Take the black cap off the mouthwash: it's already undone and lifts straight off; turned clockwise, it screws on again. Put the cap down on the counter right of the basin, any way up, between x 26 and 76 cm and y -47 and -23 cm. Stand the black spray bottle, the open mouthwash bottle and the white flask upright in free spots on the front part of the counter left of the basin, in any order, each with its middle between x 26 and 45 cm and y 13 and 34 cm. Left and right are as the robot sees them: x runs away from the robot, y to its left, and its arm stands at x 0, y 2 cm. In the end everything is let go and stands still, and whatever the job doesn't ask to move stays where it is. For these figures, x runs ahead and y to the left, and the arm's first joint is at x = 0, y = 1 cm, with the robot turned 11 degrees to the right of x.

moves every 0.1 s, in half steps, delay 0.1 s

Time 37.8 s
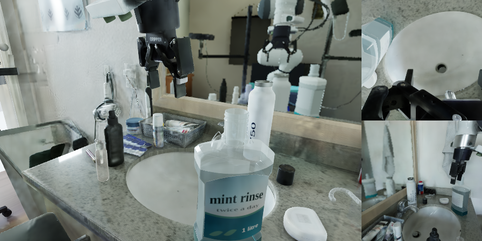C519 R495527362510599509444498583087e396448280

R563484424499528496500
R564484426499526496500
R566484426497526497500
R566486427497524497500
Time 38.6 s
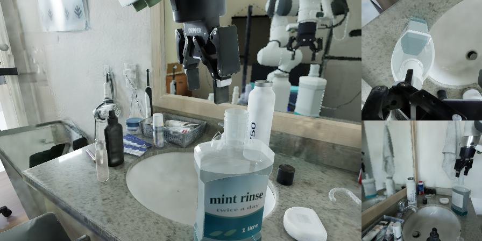C519 R511524343513599507463498593087e396447283

R539496467496506499500
R531496476
R528496479
R526498479
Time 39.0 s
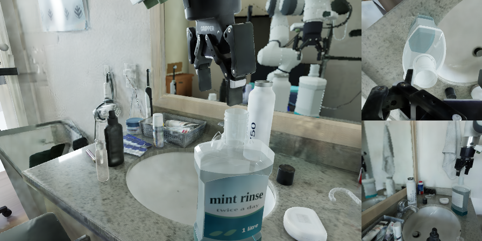C519 R514523340513599506466498594087e397446284

R526498479
R524498480
R524498480
R524498480
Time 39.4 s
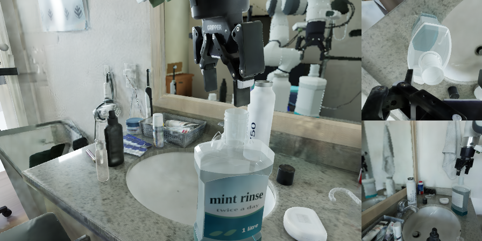C519 R516523338513599506466498594087e398446284

R522498480
R519498485
R515498488
R512500491
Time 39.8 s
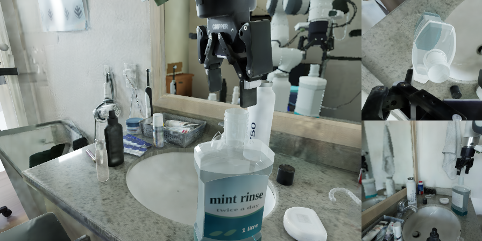C519 R518523336513599506466498594087e399446284

R513500493
R511500493
R509500496
R508500498
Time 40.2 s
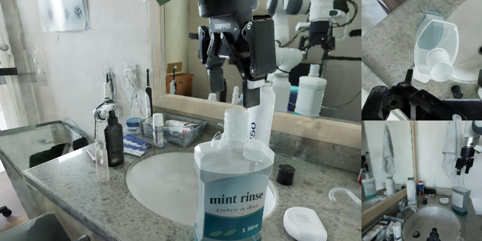C519 R519523335513599505465500594087e400445284

hold
hold
hold
R499500504
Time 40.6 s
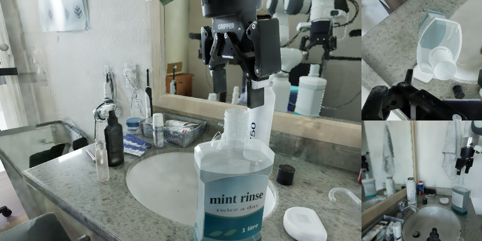C519 R519523335513599505465500594087e400445285

R497500503
R499500502
hold
hold
hold
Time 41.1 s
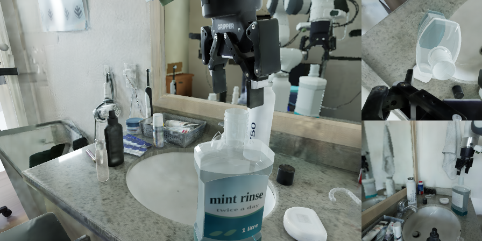C519 R519523335513599505465500594087e401445285

R500506500
R500512502
R503528503
R505542503
R505550503
R505552503
R503544503
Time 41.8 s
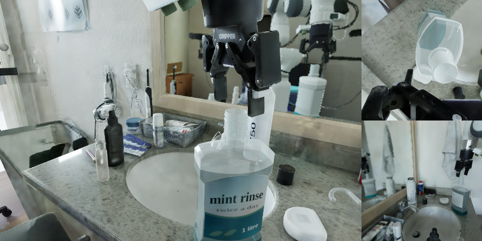C519 R520527336513599505465500594087e402445285

R500536502
R500526502
R498518500
R498512500501502498460
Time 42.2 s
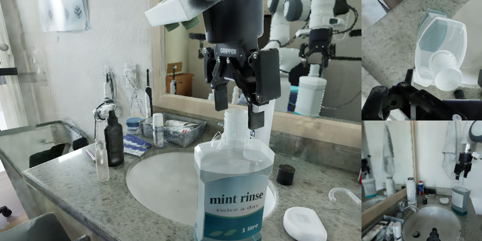C519 R521531336512599505465500594087e403444286

R498510500501502498460
R498510499501502498460
R498510499501502498460
R496508499502502500460
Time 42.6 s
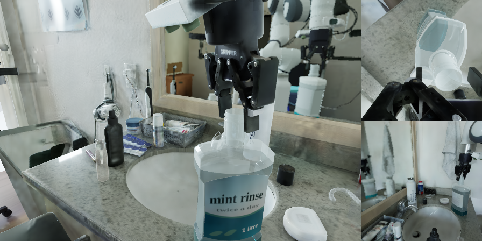C519 R521531336513599505465500594056e404444286

R496504499500502500460
R498500499500502500460
R498498499500502500462
R498498499500502500462
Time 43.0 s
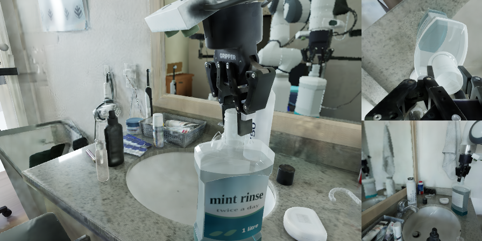C519 R521532336513599505465500594038e403444286

R498498499500500500462
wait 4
R500488500
R500478500
R500458500
R500440500
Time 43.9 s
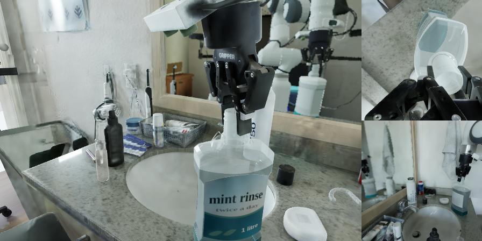C519 R520532336513599505465500594038e403444285

R500424500
R502414501
R503432503
R503454505
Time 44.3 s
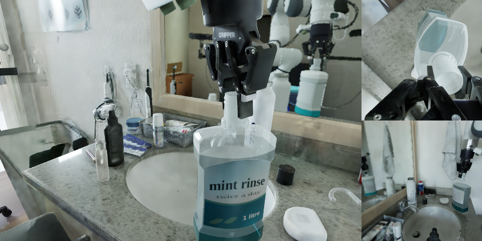C519 R520523335514599505466500594038e401445284

R504474507
R502484508
R504488509
R506492509
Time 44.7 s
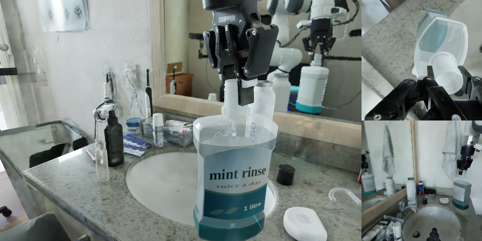C519 R520520335514599505465500594038e400445284

R506498507
R505502505
R503502503
hold
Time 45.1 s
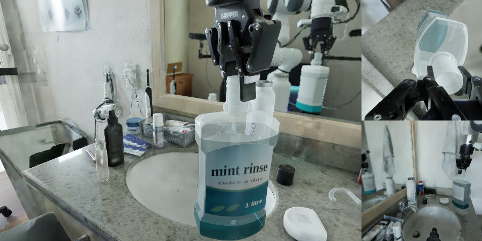C519 R521520336513599504465501594038e401445285

hold
hold
hold
hold
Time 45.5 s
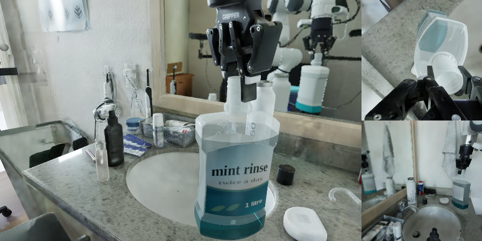C519 R521520336513599504465500594038e402445285

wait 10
R498504499
R498504499
R488504503
R477504506500498500490
R458504513500494498490
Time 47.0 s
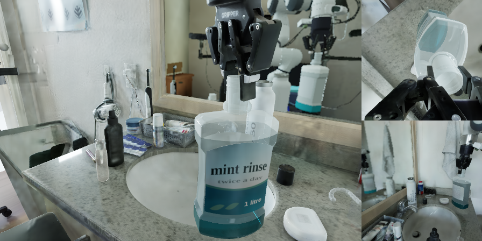C519 R520519336512599505465500594038e401445284

R441502519500490498490
R423502524500486498490
R412500527501484498490
R406502526501482498490
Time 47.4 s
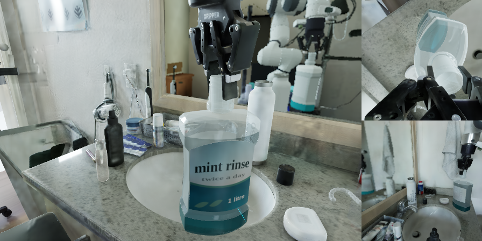C519 R511519339511599505459500591038e396448281

R403502525501480496490
R403504525501478496490
R403504525501478496490
R405504524501476496490
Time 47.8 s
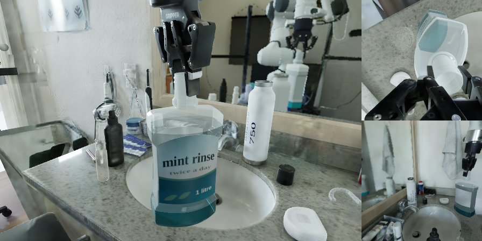C519 R497519343511599507449499586038e388453275

R407504524499474496490
R406504522499474496490
R409504523499474496490
R411504523501472496490
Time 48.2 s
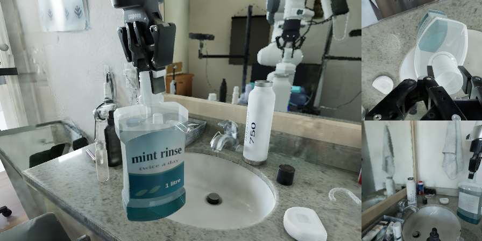C519 R483519347510599509438499579038e383459267

R411504523501472496490
R411504523501470496490
R411504525501470496490
R413504524501470496490
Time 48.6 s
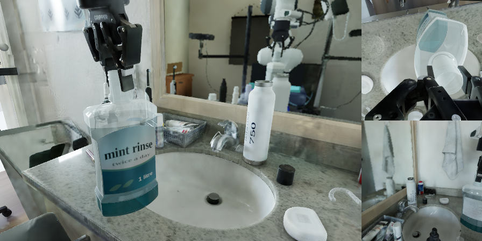C519 R470519351508599511426499568038e381465259

R416506526499470496490
R416506526499470496490
R416504527499470496490
R419504531501470496490
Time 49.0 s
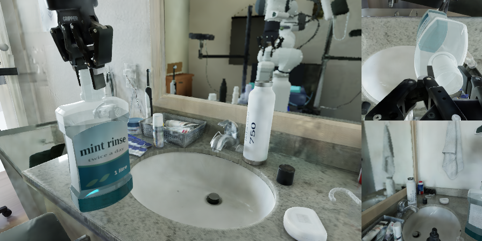C519 R456519356506599512416499554038e382471252

R420502533501470496490
R422504534501472496490
R423504536499472496490
R426504542499472496490
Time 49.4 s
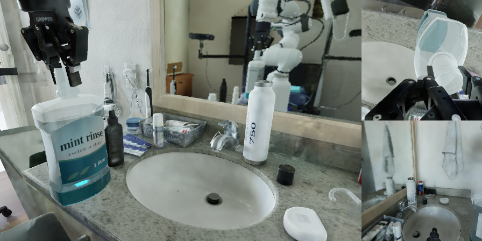C519 R443519361505599514408499540038e385473247

R427502545500472498490
R431500553500472498490
R435498562500472498490
R440494573499472496490
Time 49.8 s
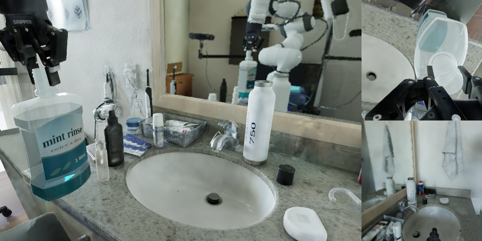C519 R431520366502599514403499525038e390472245

R443492583499474496490
R446492590498474499490
R450492595498476499490
R454494603498476499490
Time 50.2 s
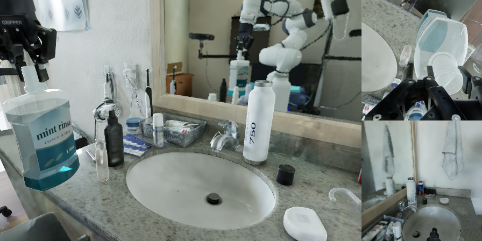C519 R421519375502599515401500511038e395467248

R457494606498478499490
R457496608498478500490
R460498609496480501490
R462502611496480501490
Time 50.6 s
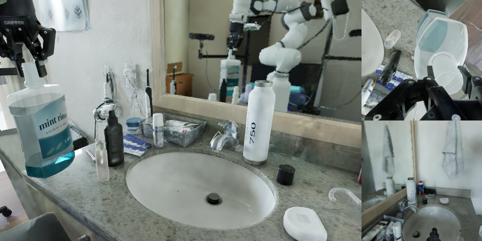C519 R415519386500599515400501500038e399458257

R463506613498482500490
R466518612498486500490
R470526602498490500490
R480526584498494500490
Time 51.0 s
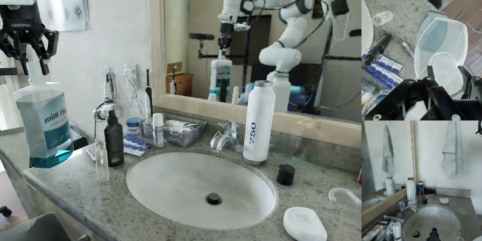C519 R409521399499599515400500491038e402450268

R489528563
R497528546
R503530534
R505530528
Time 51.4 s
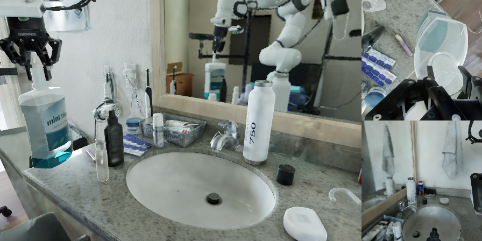C519 R407525404497599513401499489038e404447276

R506526523
R507526519
R508528515
R510528514
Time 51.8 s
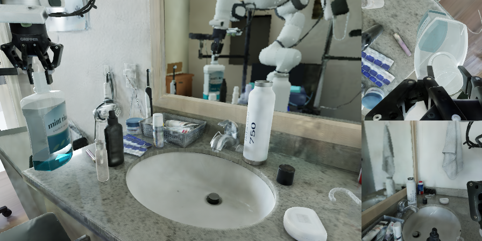C519 R407527405497599513401498489038e405446278

R509528512
R508528515
R508526515
R508524515
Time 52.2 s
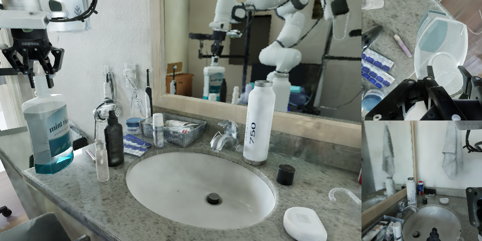C519 R407530405497599513401499489038e405446278

R507518513
R507514513
R505510513
R505510513
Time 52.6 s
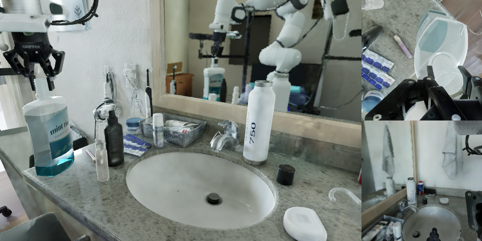C519 R407531405497599513401499489038e405446279

R505510513
R505510511
R506506507
R505504505
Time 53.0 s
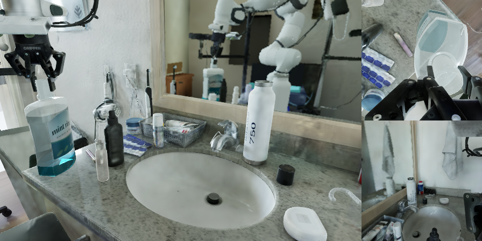C519 R408532407498599514401500489038e405445279

R505500503
hold
hold
hold
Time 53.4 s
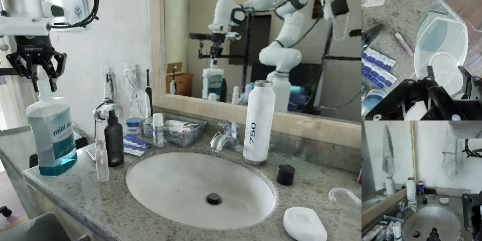C519 R408532407498599514400500490038e404445280

hold
R500500500500500500529
R500498500500500500529
R500498500500500500529
R500500498500500500522
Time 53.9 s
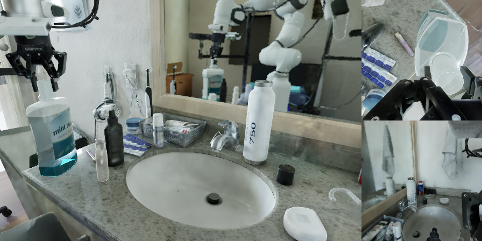C519 R408532407498599514400500490053e404445280

R500500498500500500513
hold
hold
hold
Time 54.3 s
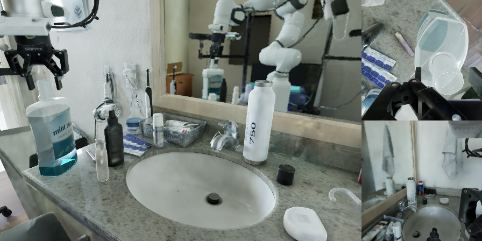C519 R408532407498599514400500490067e404445279

R500478498
R500458498
R525426500500502500521
R552402495498504499521
R577410495498508499518
R585430495496508501509
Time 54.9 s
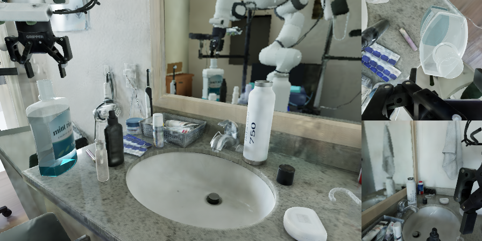C519 R413521409500599516400501493087e404446279

R590456496496508501500
R590472496494508501500
R590482498494508501500
R589488500494508501500
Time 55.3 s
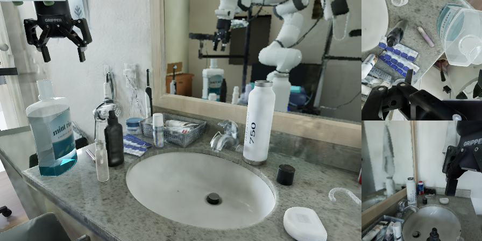C519 R427515409501599517400501501087e404445279

R589494502495508503500
R590498504495508503500
R590502504497510503500
R590504506497510503500
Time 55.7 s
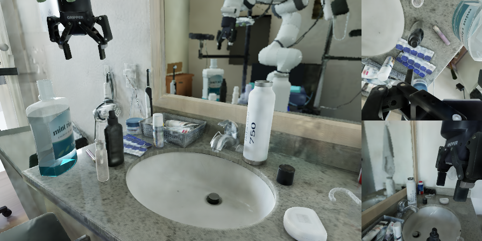C519 R441514409502599516400501509087e405444282

R591506510499510502500
R594508511499512502500
R594510513500512500500
R595512515500512500500
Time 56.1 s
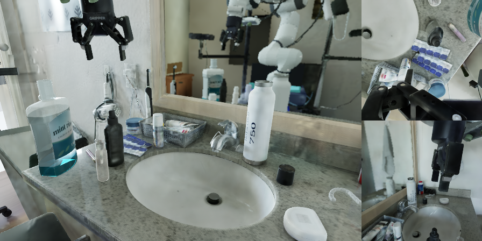C519 R454515409503599516402500518087e407443287

R595512515500514500500
R593514516500514502500
R595514515500516502500
R595514515500518502500
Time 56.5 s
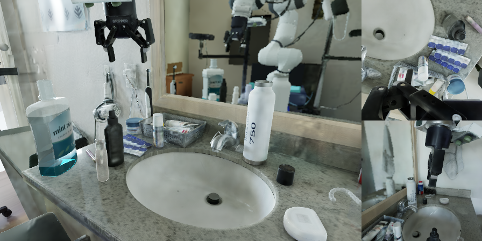C519 R468517410505598517404500527087e411442292

R595514515500518500500
R595514515500520500500
R595514517500520500500
R595514517502520501500
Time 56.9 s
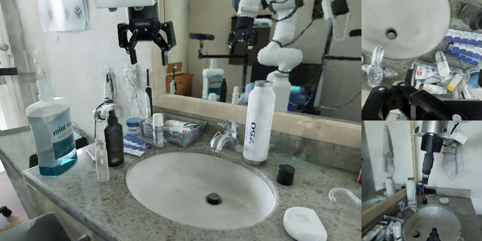C519 R482518410507598517407501537087e415441297

R595514517502518501500
R597514517502518500500
R597512517500518500500
R595512517500520500500
